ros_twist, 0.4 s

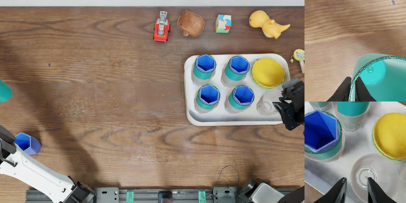R 282 -350 158, 60 28 -75, 51 -86 9, 24. L 350 587 174, 40 -10 -91, -17 -98 3, 6. Camera 35 51 906, 32 -1 -95, -1 -100 1

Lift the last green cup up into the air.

right_twist: {linear: {x: 0.000, y: 0.001, z: 0.003}, angular: {x: -0.01, y: -0.02, z: 0.01}}
right_gripper: {position: 0.024}
left_twist: {linear: {x: -0.001, y: 0.000, z: 0.032}, angular: {x: 0.02, y: -0.03, z: 0.00}}
left_gripper: {position: 0.000}
